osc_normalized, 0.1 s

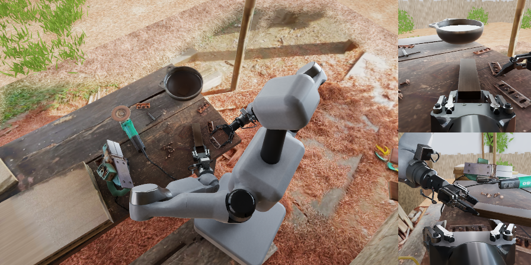R 294 -129 22, 33 91 -23, 94 -34 1, 87. L 355 -62 12, 63 -67 -40, -73 -68 0, 46. Camera 2 469 1228, 28 -43 -86, -83 -56 1

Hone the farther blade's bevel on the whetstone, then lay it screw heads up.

[-0.004, -0.011, 0.042, 0.000, 0.000, 0.000, -1.00, 0.000, 0.000, 0.000, 0.000, 0.000, 0.000, 0.99]
